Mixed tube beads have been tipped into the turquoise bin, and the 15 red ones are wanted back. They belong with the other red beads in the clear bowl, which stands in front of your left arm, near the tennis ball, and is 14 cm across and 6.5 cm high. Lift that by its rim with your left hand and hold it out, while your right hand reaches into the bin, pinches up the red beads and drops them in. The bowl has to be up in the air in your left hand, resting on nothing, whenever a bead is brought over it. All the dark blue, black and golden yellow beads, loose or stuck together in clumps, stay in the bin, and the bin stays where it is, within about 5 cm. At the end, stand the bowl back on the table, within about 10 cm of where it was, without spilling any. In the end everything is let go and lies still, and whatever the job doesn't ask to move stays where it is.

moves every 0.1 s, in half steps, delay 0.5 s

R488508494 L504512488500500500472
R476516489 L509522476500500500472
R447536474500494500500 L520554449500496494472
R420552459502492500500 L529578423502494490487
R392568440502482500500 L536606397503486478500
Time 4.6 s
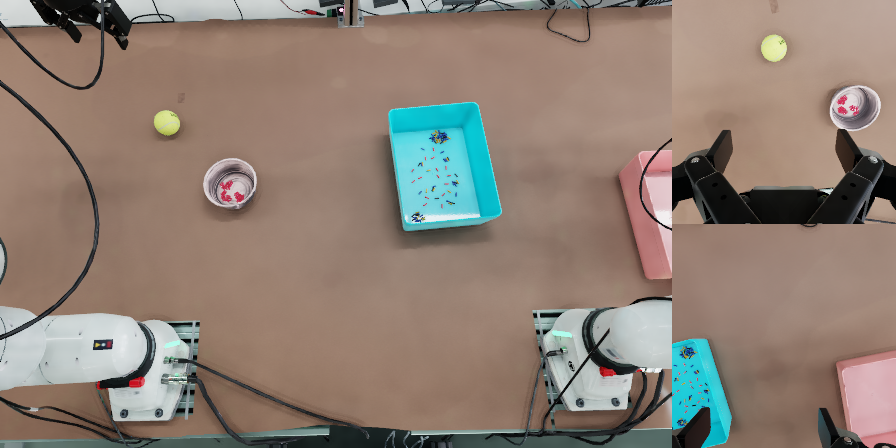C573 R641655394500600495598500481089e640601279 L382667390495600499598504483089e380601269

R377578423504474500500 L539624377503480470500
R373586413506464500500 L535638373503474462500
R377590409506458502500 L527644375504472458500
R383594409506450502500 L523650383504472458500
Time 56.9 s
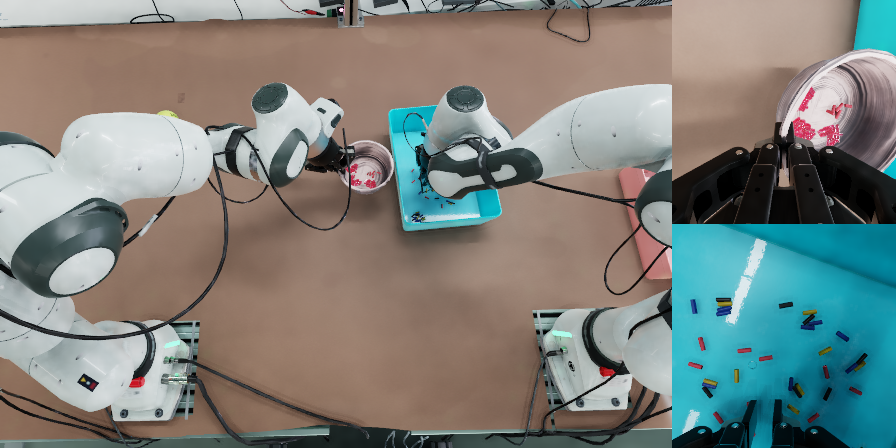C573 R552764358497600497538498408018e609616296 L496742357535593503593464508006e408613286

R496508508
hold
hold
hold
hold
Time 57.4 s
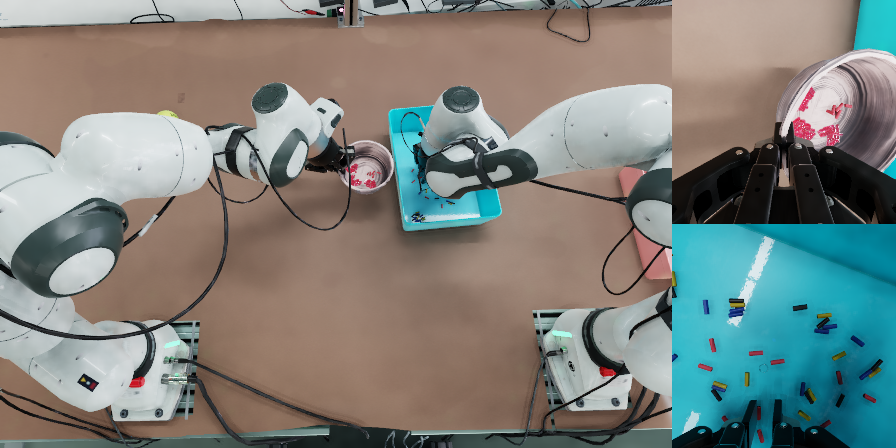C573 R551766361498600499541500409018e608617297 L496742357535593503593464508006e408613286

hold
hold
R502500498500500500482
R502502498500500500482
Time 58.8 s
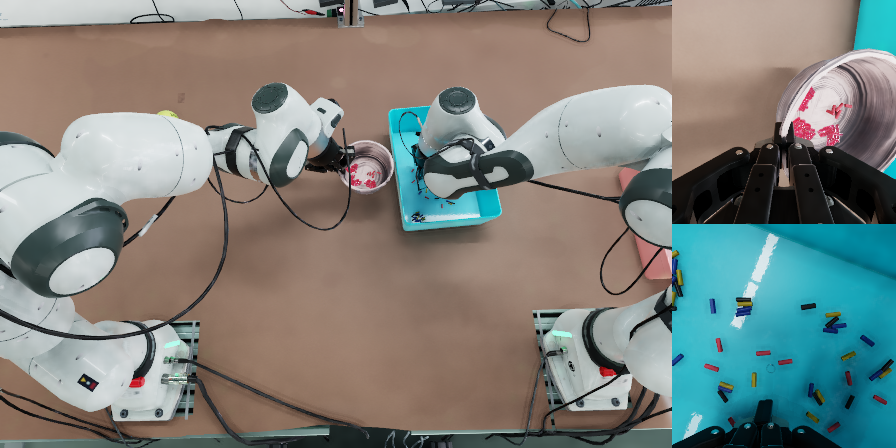C573 R551766362498600500540501408002e607617297 L496742357535593503593464508006e408613286

R413352469493500534498
R391392466490498540498
R377458467490496542498
R367508473492496544498
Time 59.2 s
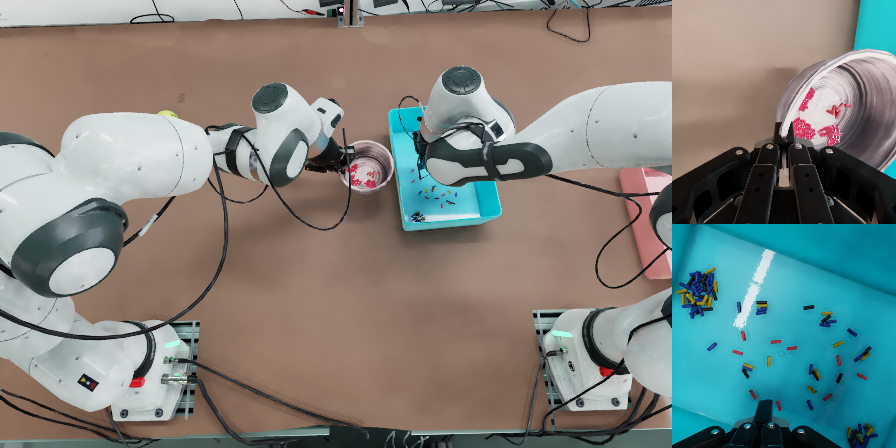C573 R549749364498600501540502408002e611612291 L496742357535593503593464508006e408613286

R383546481495496536498
R400570488495496528498
R430564495495496520498
R446548500495496514498
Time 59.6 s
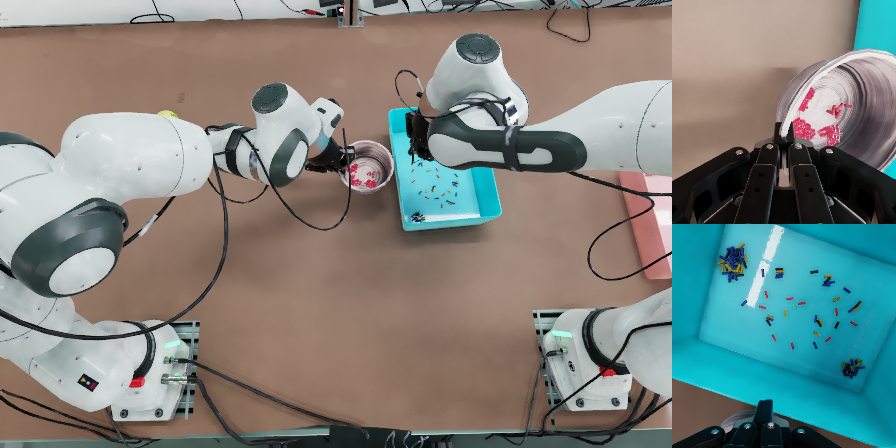C573 R536728361485599501538507408002e617606284 L496742357535593503593464508006e408613286

R462518505496496512498
R472494505496496510498
R478480503498496510498
R482476501498496510498
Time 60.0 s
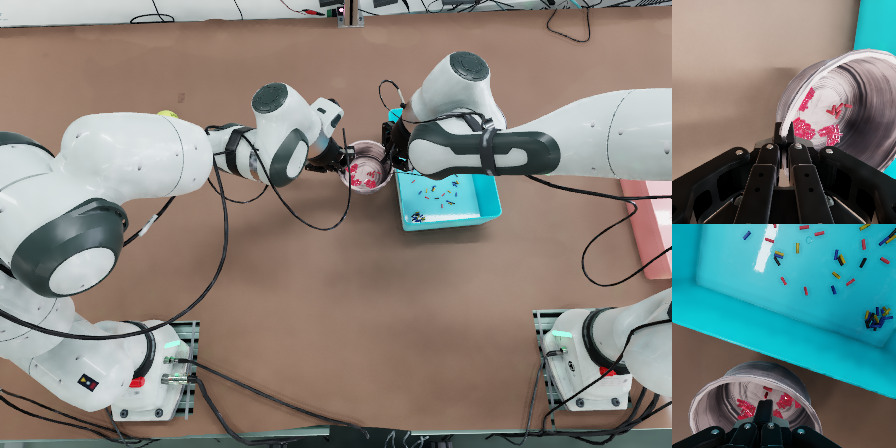C573 R521735357470595499537511408002e612609287 L496742357535593503593464508006e408613286

R484480497498496510498
R486480497496498508498
R490484498498498506498
R494488498
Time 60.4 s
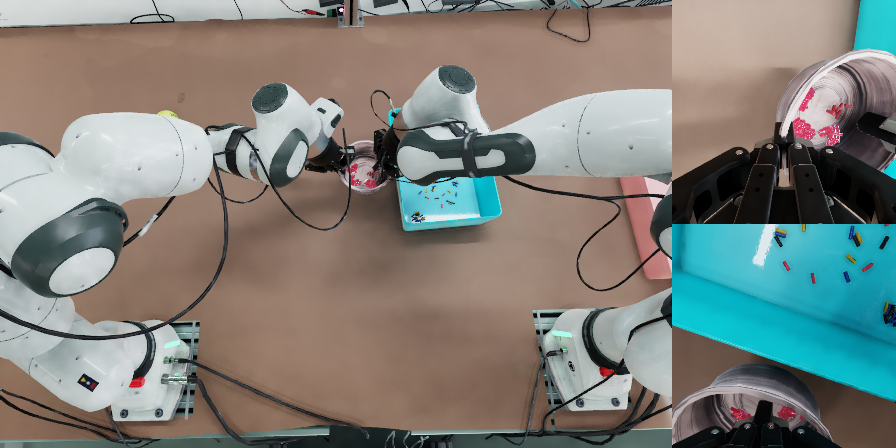C573 R517742358469595499537511408002e608613291 L496742357535593503593464508006e408613286

R498492494
R500494494
R502496494
R504496496
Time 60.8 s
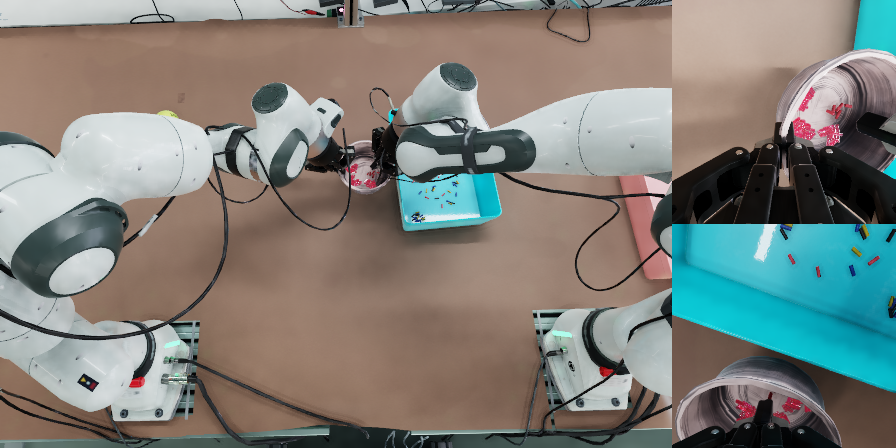C573 R516740358466594498537512408002e609613291 L496742357535593503593464508006e408613286

R504496498
R504496498
R504498498
hold
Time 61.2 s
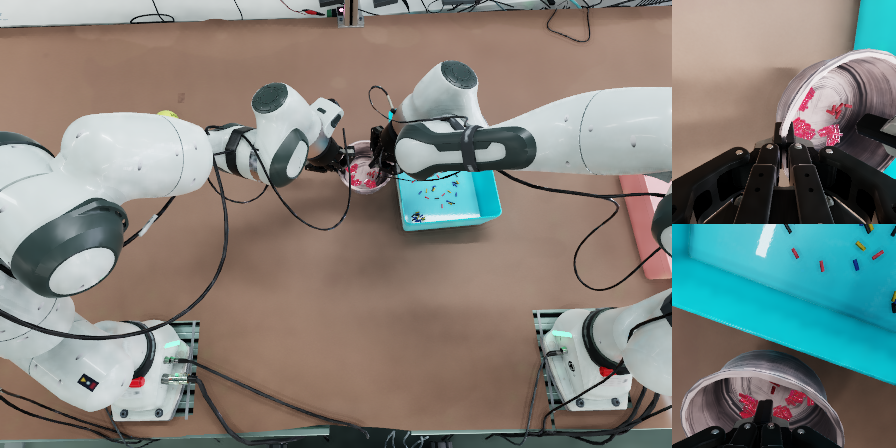C573 R515739358465594497538512408002e609613291 L496742357535593503593464508006e408613286

R504502498
R504502498
R504502498
R504502498
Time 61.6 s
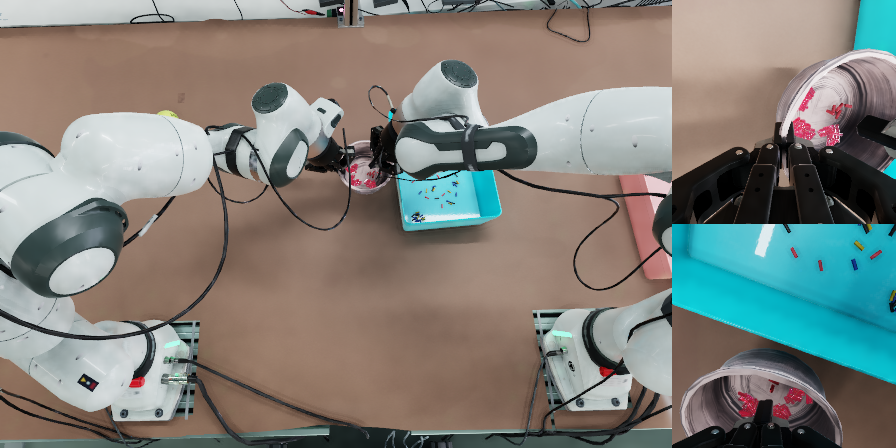C573 R515739358465594497538511408002e609613291 L496742357535593503593464508006e408613286

R504502500
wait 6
R500500500500500500518
R500500500500500500518
R506486500500500500518
R514472501500500500507
R540440500500498494500
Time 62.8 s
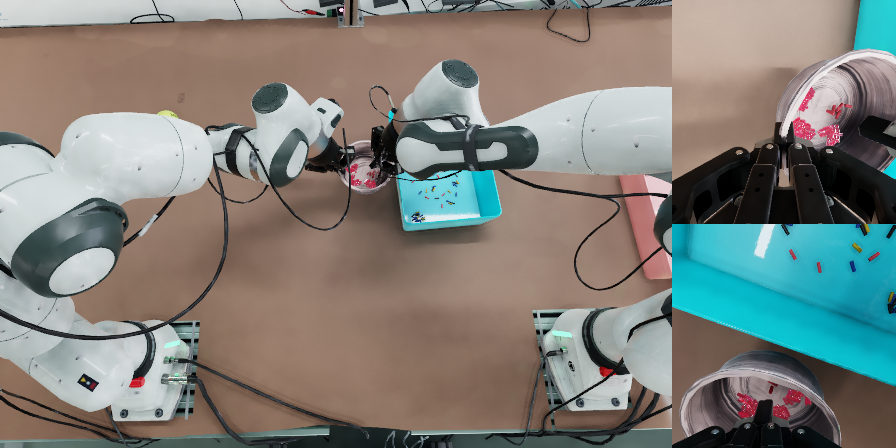C573 R515739358465594497538511408002e609613291 L496742357535593503593464508006e408613286

R562414498500498488500
R592408500503496480500
R614416502505494472500
R620468501505496466500
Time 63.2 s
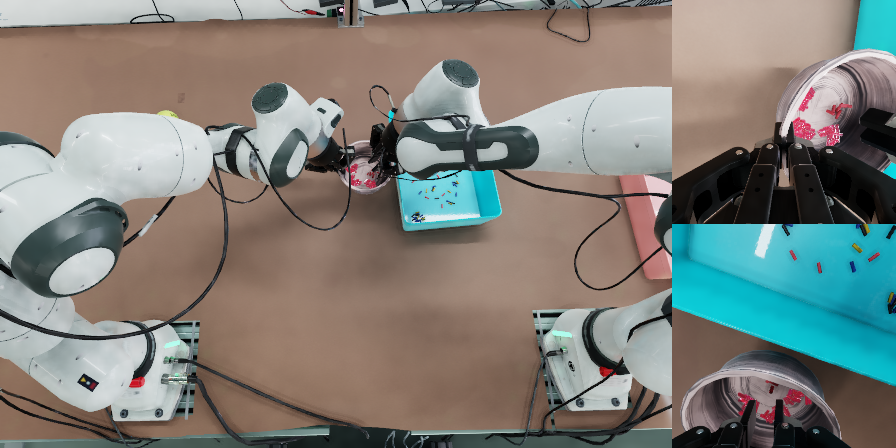C573 R516738358465594497538511408020e610612290 L496742357535593503593464508006e408613286

R616518501505496464500
R596590502507496462500
R576640505508494460500
R548664508507494466500
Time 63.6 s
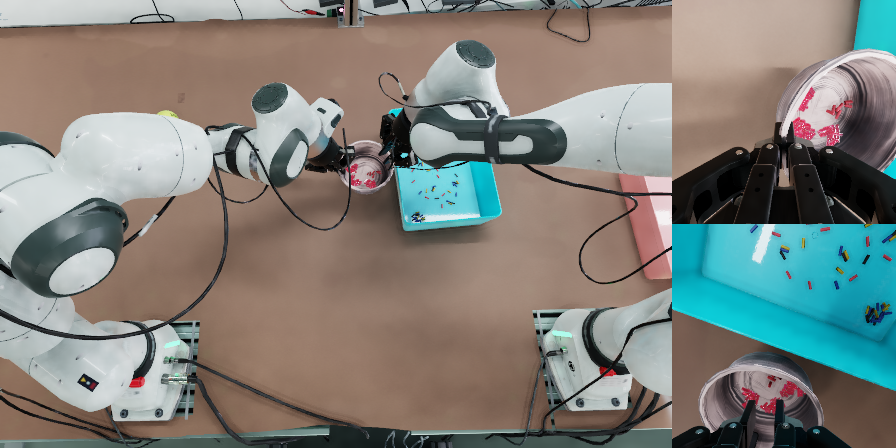C573 R523727359469595496540509409021e615608285 L496742357535593503593464508006e408613286

R519672515507496474500
R501658520505498484500
R493640522504498490500
R489608524506500494500
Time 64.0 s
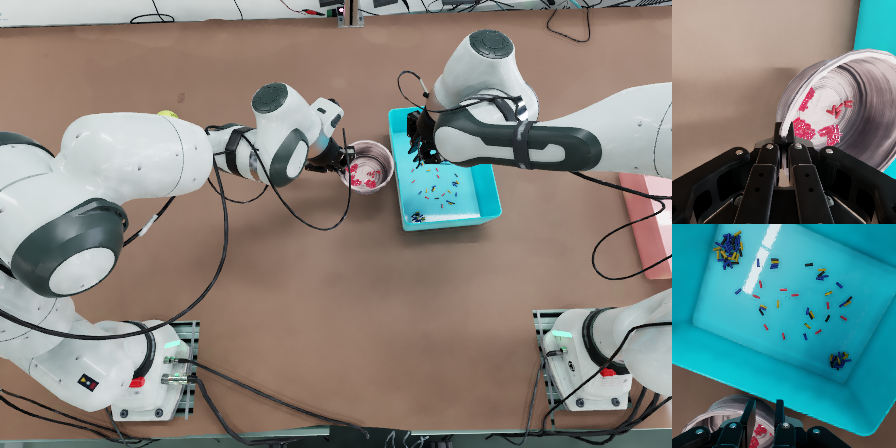C573 R541728358485599497544504410021e619605281 L496742357535593503593464508006e408613286

R487582526506500494500
R485558525506500496500
R483544525506498496500
R483534525506498496500
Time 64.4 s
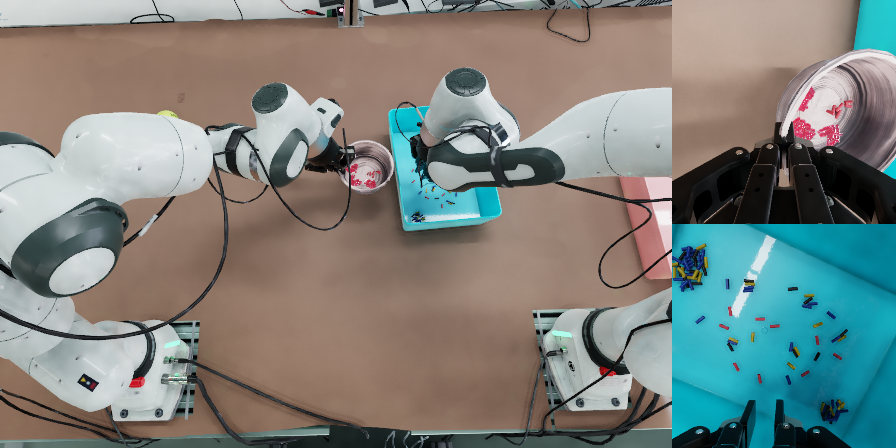C573 R547750356496600497546499411021e613610289 L496742357535593503593464508006e408613286

R485530523506498496500
R485530523506498496500
R485530521506498496500
R485528521506498496500
